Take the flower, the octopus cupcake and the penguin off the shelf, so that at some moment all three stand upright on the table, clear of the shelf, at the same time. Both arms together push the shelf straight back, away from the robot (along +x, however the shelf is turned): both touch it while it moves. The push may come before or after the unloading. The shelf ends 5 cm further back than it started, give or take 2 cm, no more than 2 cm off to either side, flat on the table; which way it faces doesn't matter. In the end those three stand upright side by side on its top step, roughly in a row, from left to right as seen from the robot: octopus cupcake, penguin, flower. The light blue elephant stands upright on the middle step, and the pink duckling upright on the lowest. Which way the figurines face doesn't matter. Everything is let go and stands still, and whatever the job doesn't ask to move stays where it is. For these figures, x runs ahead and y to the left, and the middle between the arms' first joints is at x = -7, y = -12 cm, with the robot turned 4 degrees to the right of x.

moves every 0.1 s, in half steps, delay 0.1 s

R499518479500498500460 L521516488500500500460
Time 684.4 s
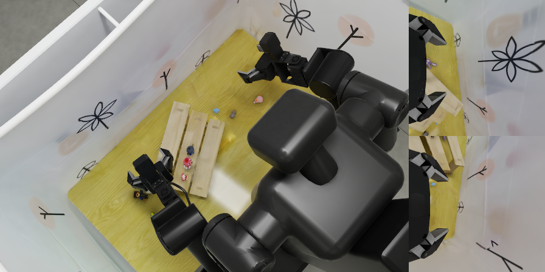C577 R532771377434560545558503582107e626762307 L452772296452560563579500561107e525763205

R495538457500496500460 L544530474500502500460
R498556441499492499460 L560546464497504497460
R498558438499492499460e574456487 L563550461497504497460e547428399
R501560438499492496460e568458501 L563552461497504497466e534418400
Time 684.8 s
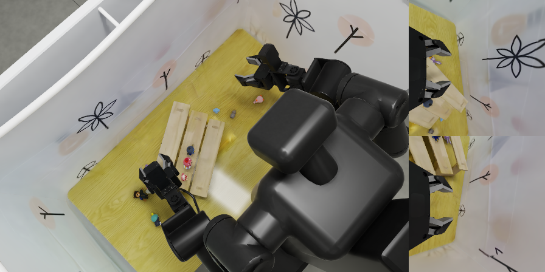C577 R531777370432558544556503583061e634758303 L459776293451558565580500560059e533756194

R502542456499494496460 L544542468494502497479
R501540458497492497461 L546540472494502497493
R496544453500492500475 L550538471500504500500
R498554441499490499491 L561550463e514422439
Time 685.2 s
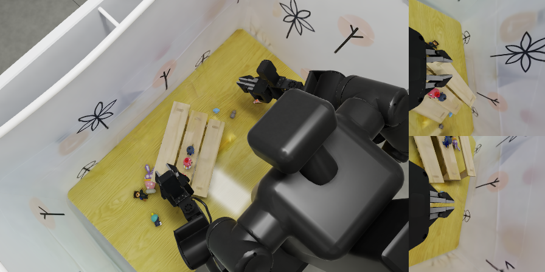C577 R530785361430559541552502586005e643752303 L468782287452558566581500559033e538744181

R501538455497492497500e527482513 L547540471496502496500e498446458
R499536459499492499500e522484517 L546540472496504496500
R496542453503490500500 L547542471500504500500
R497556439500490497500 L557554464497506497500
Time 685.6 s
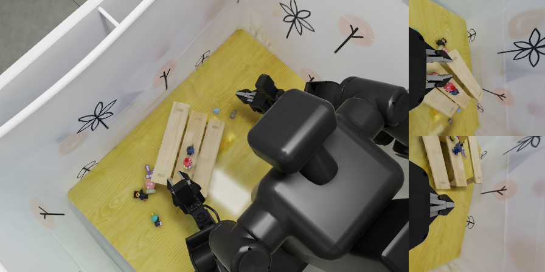C577 R529793353428558537547502588000e648748304 L477789282453558567582500558033e540733173

R499538456499492499500 L543540475497504497500
R499534459499492499500 L537538475
R496542453500490500500 L543544472500504500500
R497552442500490500500 L551556464
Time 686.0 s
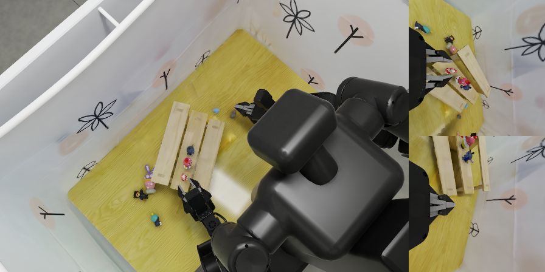C577 R529801344426558533541501591000e650747304 L485797277454558568583501555033e542727170

R499536459499494499500 L536538474
R499534459499492499500 L533540476499502499500
R495540455501492501500 L536546474500504500500
R495552443500490500500 L546560467
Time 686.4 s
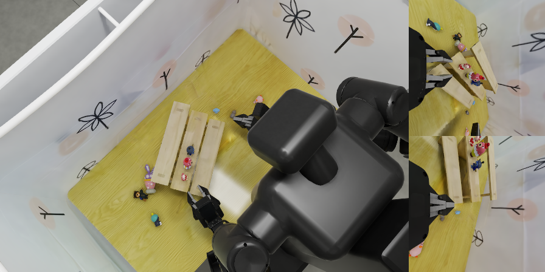C577 R528809335424558529536501593000e650747304 L492805272456558569584501554033e544724169

R496534462500494500500 L531540478
R493532465500494500500 L529542481499502499500
R489540460500494500500 L527546479
R491544456500494500500 L530552476500504500500
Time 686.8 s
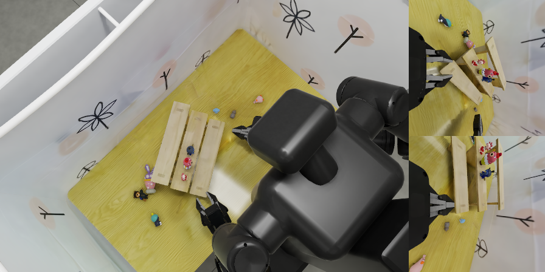C577 R527817326423558525531500595000e648748303 L499814267457558569585501552033e545724170

R492534466500494500500 L524542485
R490530479 L514538492
R486524488 L507532499
R486520491501498501500 L503526503e486520505
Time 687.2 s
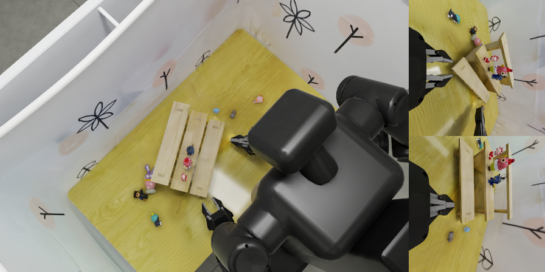C577 R526824320422559523528500596000e645751302 L503823264458558570586501551033e545728171

R487516493 L501520504e484518504
R490514493 L501516504
R490510496 L501514501
R493510496500498500500 L501512501
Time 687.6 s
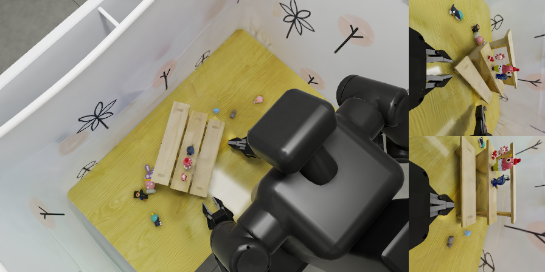C577 R524828318422558522527500596000e642753302 L503827264458558570586501551033e543731172

R493508496 L501512501
R493508496 L503512503
R493506496e494506514 L503510503
R496504499e497504514 L501506501e489506500
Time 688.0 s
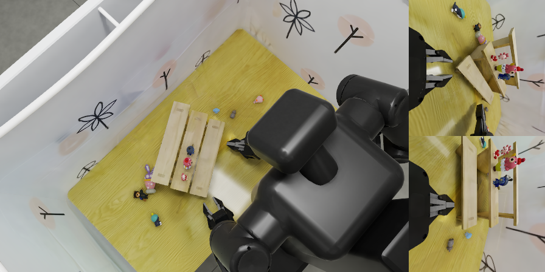C577 R523830318422558522527500596000e641754302 L504829264458558570586501551033e543732173

Le489502497
hold
hold
hold
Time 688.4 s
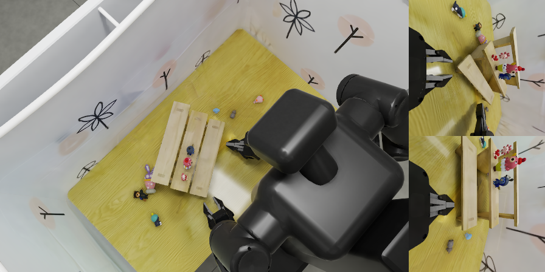C577 R522830318422558522527500596000e640754304 L504830264458558570586501551033e542733173

R490498507 L491496511500502500500
R480494517 L484494521
R477492519499498501500 L481490524
R478492518 L483492520
R486496517 L487496515
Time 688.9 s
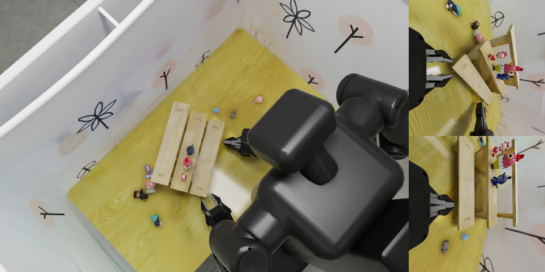C577 R519829320421558520525500597000e639756305 L502829268459558570587500550033e541734174

R487498515 L491498514
R486498517500504500500 L497500514501498499500
R486498520 L501498516501496499500
R483498522501506501500e486510514 L503500517500494500500
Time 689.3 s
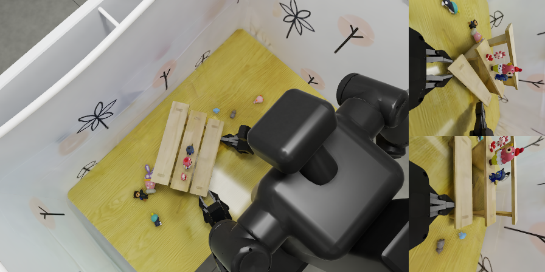C577 R517829323422558521526500596000e637757306 L500829270459558570586500551033e541736175

R481498527501506501500e484512518 L503500520
R478498527500504500500 L502498523500494500500
R480500528500506500500 L501498524501494501500
R478498529501506501500 L504498527503494500500e491514508
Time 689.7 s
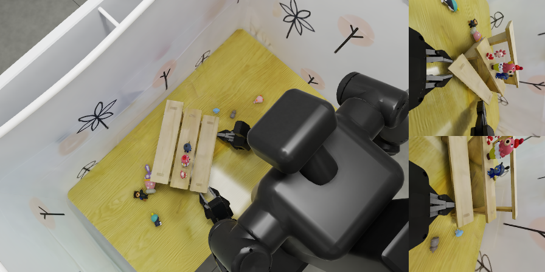C577 R513829327422558524530500595000e634759308 L501829274456558568584501554033e543737177

R478498527500506500500 L502498525501494499500e487514507
R478498527500506500500 L504498524500496500500
R480498525500506500500e481510518 L502498523
R484498521e487508521 L503498520500496500500
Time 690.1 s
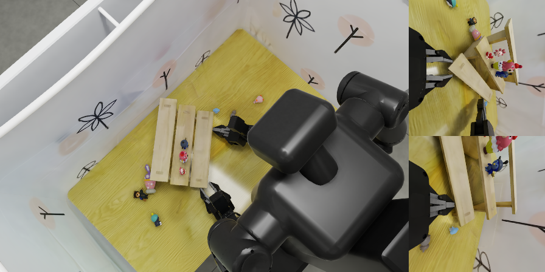C577 R509829332423558527534501594000e630761309 L501829278453558567582500558033e542740179

R486498517503502500500 L500498517
R491500511 L501498513e480510500
R494500506 L500498508500498500500e475508497
R503498497 L507496499
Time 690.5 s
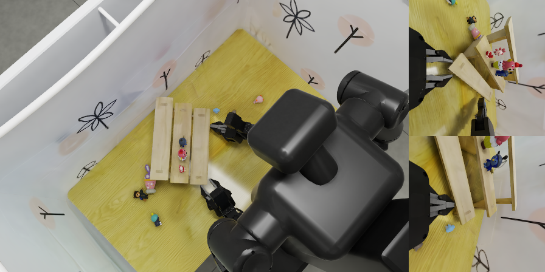C577 R507829335424558529535500594000e629762311 L501829280451558565580500560033e542741180

R511496489e513494510 L513496490
R517466483e527488510 L514468483
R517438483 L517440480
R509456489 L512458486
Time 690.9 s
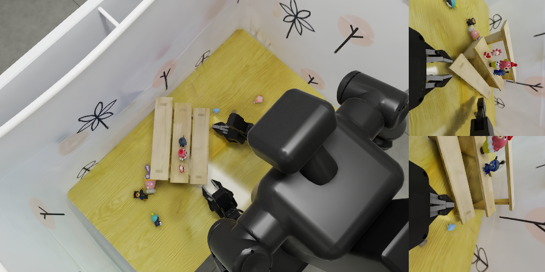C577 R509825334424558529535499594000e631761313 L503824279451558565580500560033e541739177

R506488497 L506488492
R504502501
hold
hold
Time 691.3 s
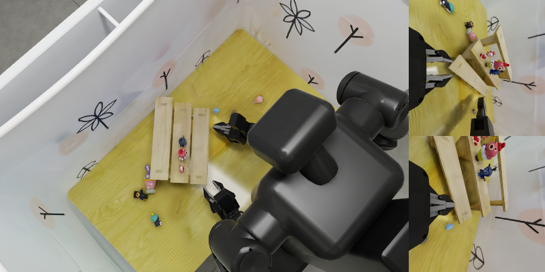C577 R510821333424558529535500594000e634759313 L504820278451558565580500560032e541735175

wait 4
L489482500500502500516
L476464501500504500516
L466448502499508499511
L462440501499512499500
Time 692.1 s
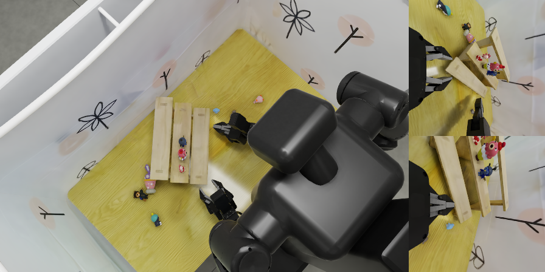C577 R510821333424558529535500594000e634759313 L501816278453559566582500558046e539733172

L463444502500512500500
L463448502497512500500
L460446505496512499500
L460446508497512500500
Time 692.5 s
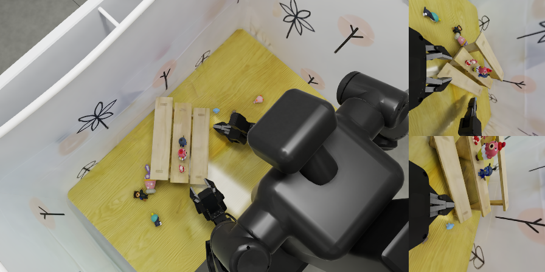C577 R510821333424558529535500594000e634759313 L493805278460561568586499551048e531728167

R500482500500500500540 L469466511499508501500
R500468500500500500540 L476482512
R500464500499500501540 L481490512
R500472500500500500526 L484492512501504501500
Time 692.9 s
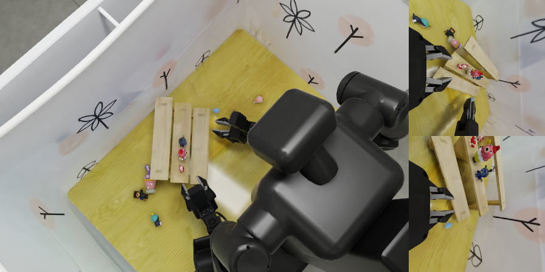C577 R510817333424558529535500594034e634759313 L488799280463562569588500547048e526727166

R500478500500500500513 L487494510
R500482500500500500505 L489494508
R501486501 L493494507
R500488500 L493494507
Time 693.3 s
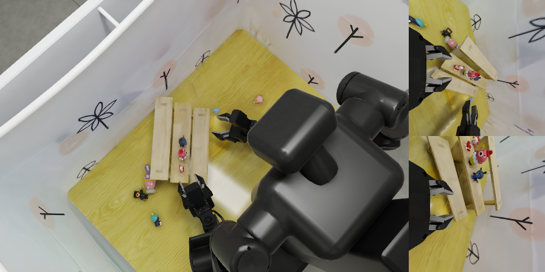C577 R510813333424558529536500593053e635758313 L486798281464562570589500546048e524729167

R500488500 L491496506
R500488500 L491496506500502500500
R501488501 L494496506
R501494501 L496496504
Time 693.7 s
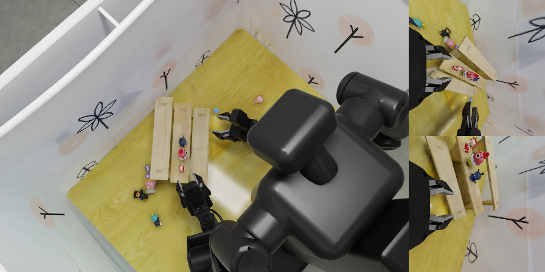C577 R510810333424558529536500593053e636758313 L484798282465562570589500545048e524729167

hold
hold
hold
R497500500e499500501
R489498497500494503500e496504504
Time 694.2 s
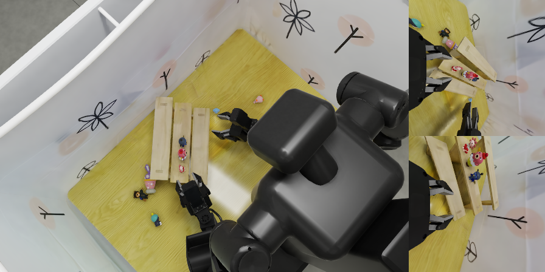C577 R510810333424558529536500593053e636758313 L484797282465562570589500545048e523730167

R473492493501488504500e489506508
R463488491503482506500e480510514
R454484487501476507500e476512518
R448484484503472509500e470514521
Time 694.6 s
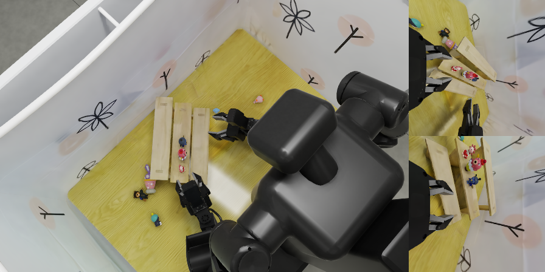C577 R505808331420556521525500597053e633759315 L484797283465562570589500545048e523730167

R445480481503468509500e466516525
R444478479504464507500e461516529
R445476481506462506500e456516532
R448478478506460503500e453514535
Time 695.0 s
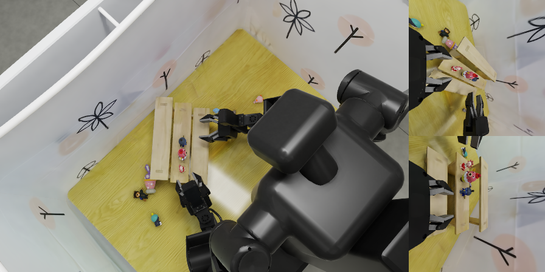C577 R495805326415552501501499600053e627762320 L484797283465562570589500545048e523730167

R452478479504460501500e450512537
R458476482506460500500e448510539
R466478485509458497500e448508539
R472480488507458496500e446504539
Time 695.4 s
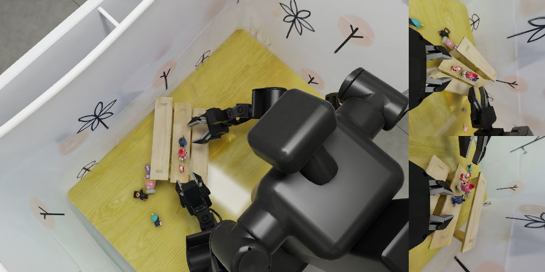C577 R488801321418553477470496595053e617764328 L484797283465562570589500545048e523730167

R477480494507462493500e446502539
R484482498509464492500e448498539
R489480500507466490500e450496537
R494480506507470490500e453494535
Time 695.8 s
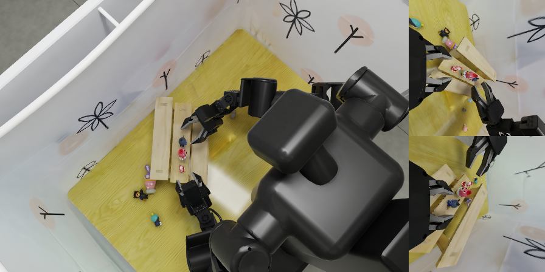C577 R485799319432560457444495583053e607765335 L484797283465562570589500545048e523730167

R496478510507472490500e456492532
R500482511507474487500e459492529
R500482511506480489500e461490526
R501482510504484490500e469492522
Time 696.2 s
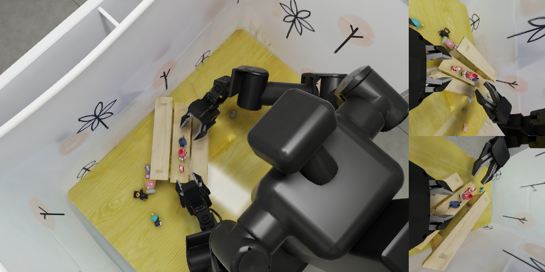C577 R486795321447567448428498570053e599763341 L484797283465562570589500545048e523730167

R503486509504486493500e476492518
R500488506503490494500e481494512
R500494503503494497500e487496507
R497496500e494498503
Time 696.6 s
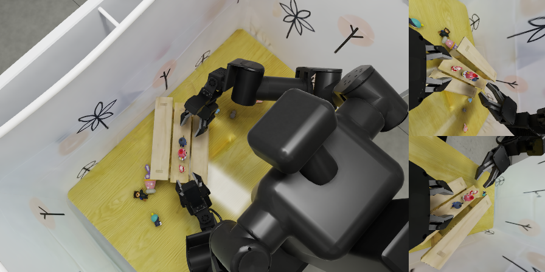C577 R487793323455571446423500564053e595762345 L484797283465562570589500545048e523730167

hold
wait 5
R490514487499498499495 L494514517500500500495
R479530476499498499495 L487526532500500500495
R475538468500500500494 L481532541500500500494
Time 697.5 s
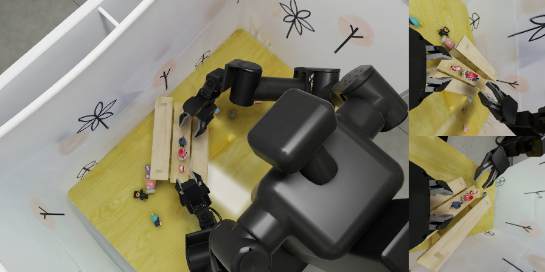C577 R486795322456571445422500563051e593762344 L483799284465562570589500545046e522732169

R474540467500500500494 L477534545500500500494
R481532471500500500494 L481526538500500500494
R486524480500500500494e489496505 L487518529501500501494
R490516487e491494514 L493512518
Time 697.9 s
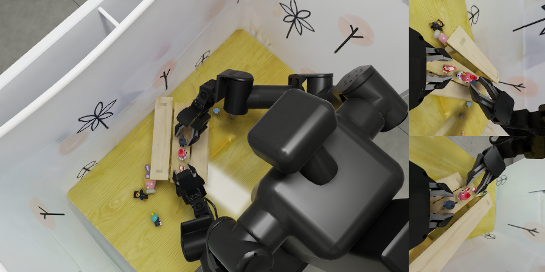C577 R481802316456571445422500563043e589763341 L480805292465562570590500545038e520742175

R494514497 L496510513
R497508500500500500494 L498504507501500499494
R500502500500500500495 L500502503501500499495
R500500500500500500494 L500500500500498500494
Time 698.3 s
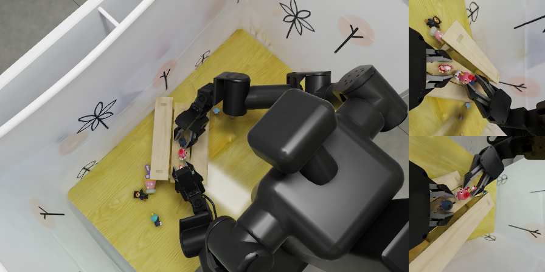C577 R480804314457571445422500562038e588762342 L479807294465562571590500544033e519744177

R500500500500500500494 L500502500500498500494
R499498501500500500494 L500502500500500500494
R500500500500500500494 L500500500500500500494
R500500500500500500494 L500500500500500500494
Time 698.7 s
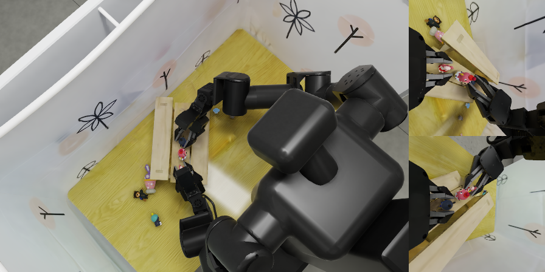C577 R480804314456571445422500562031e588762342 L479807294465562570589500545026e520744177

R500500500500500500494 L500500500500500500494
R500500500500500500494 L500500500500500500494
R500500500500500500495 L500500500500500500494
R500500500500500500495 L500500500500500500495
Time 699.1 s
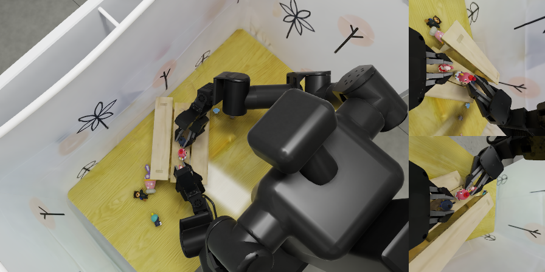C577 R480804314456571445422500562028e588762342 L479807294465562570589500545021e520744177

R500500500500500500507 L500500500500500500495
R500492500 L500492500500500500507
R500482500 L500482500
R506468500 L507470499
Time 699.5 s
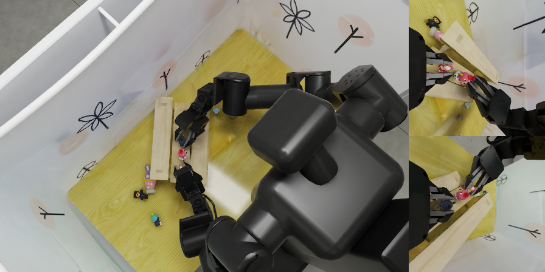C577 R480803314457571445422500562028e588762343 L479806294465562570589500545021e520744177

R513460502 L514462497
R517460503e511490526 L520462497
R517464503e512490527 L520466497
R508480506 L511480497
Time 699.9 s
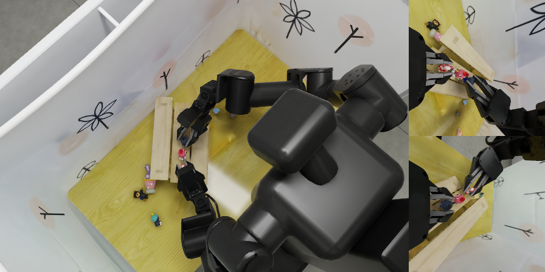C577 R483795314457571445422501562028e590761345 L481798294465561570589500545021e520742175

R503492503 L504494499
hold
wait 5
R525514503500512500500
R552526505500526500500
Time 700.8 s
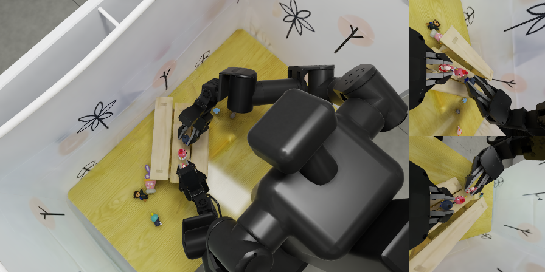C577 R484794315455571446423500563028e592761346 L482797294465562570589500545021e521741175

R547528499499520499500
R545526498497522497500
R549530505500534500500
R555536499499536499500 L508502470
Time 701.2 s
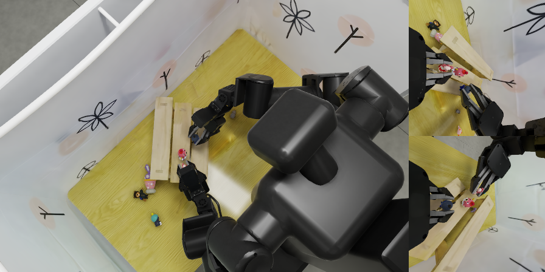C577 R492799316446571456436499577028e604763340 L482797294465562570589500545021e521740174

R552536497497532497500 L516504442500496500500
R535524499499522499500 L515508446
R528522498497520500500 L516526451497496497500
R527524502497526500500 L512540449500494500500
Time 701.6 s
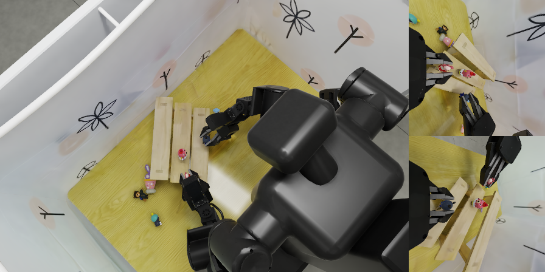C577 R501804317438572467453500588028e617764329 L484798286463561570588500547021e524733169

R530526499499526499500 L516550445497494500500
R528526498499526499500 L515558455499494499500
R527530499497526500500 L512564463499492499500
R524530499497524500500 L510566468499492499500
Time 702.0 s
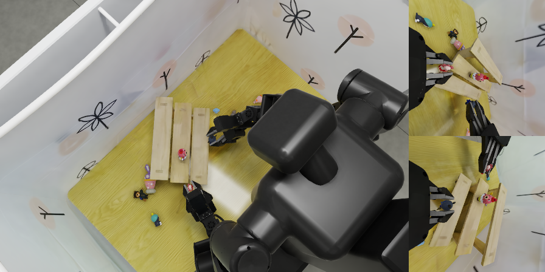C577 R506809318433571479470499595028e624763318 L487807276460561568586500550021e528729167

R525538500499526499500 L506564475500494500500
R523542500499528499500 L505568476500494500500
R523544498499524499500e519488462 L505564479500494500500
R523552500499526499500e516488468 L503560486500494500500
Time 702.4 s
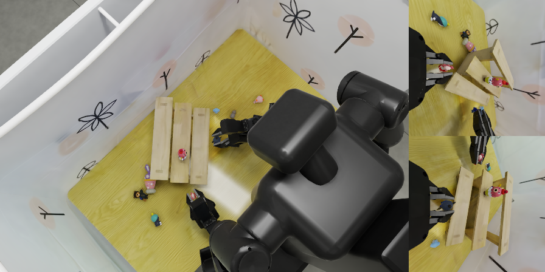C577 R510816319430571492488500599028e629761307 L488821271457562566584500554021e532733170

R524566505499530499500 L502558490
R516558499499522499500 L499544496
R510542496499510499500 L497530500
R503522500e502504523 L497516503
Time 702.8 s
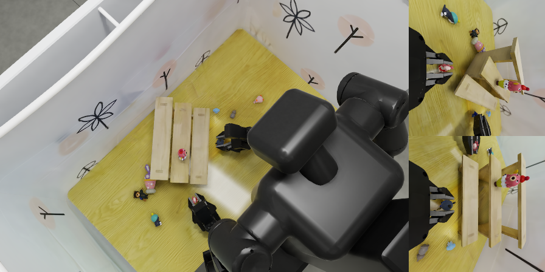C577 R513827319430571503504500600028e630760301 L489831268456562565583500556021e533737174

R503516500e504504533 L500510503
R500508503501498499517 L500504503503498500517
R499502499500500500517 L500500503503498500517
R500500500500500500512 L499500501500500500512
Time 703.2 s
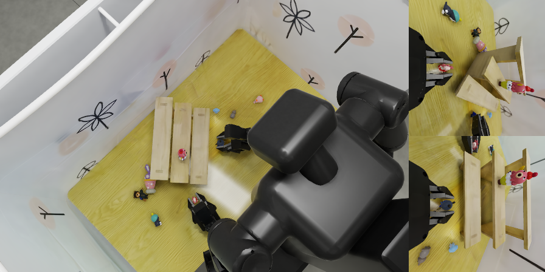C577 R513829319430572504505500600037e630760304 L489833268456561565582500557030e534739175

hold
hold
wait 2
R506492497 L501490496
R511482497 L506480489
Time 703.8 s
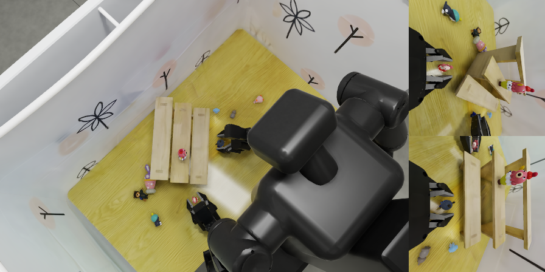C577 R513829319430571504505500600044e631760304 L489833269456561565583500556037e534738174

R523466498 L514470478
R530454499 L522460471
R531452500e538480513 L523456469
R531454500e537480515 L522458468
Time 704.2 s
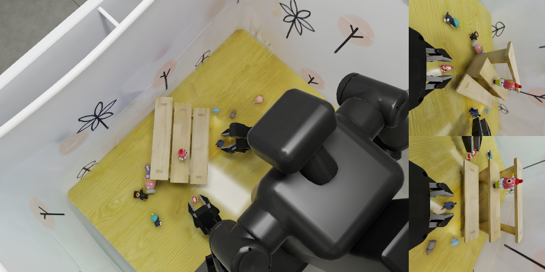C577 R518822319430571503505500600044e636757304 L491826265455561566583500556037e535732171

R518474502 L513478479e513470487
R506494500 L507496490e511490497
hold
hold
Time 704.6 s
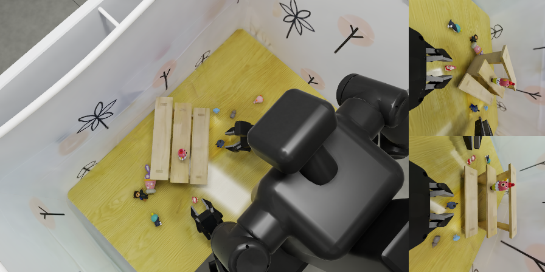C577 R520817319430571503505500600044e639755305 L493822262456561566583500556037e536727168

hold
L498484516500498500524
L497466534500498500524
R505502517 L495452549500498500516
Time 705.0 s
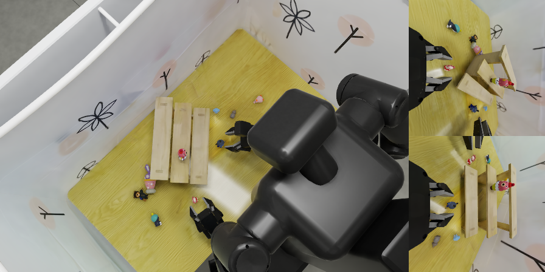C577 R520817319430571503505500600044e640755306 L493820264455562565582500557052e536727168

R508502534500502500500 L496450554
R508502540501504501500 L493450554503498500500
R508502551501506504500 L493450554
R512506564500506503500 L493448556503496500500
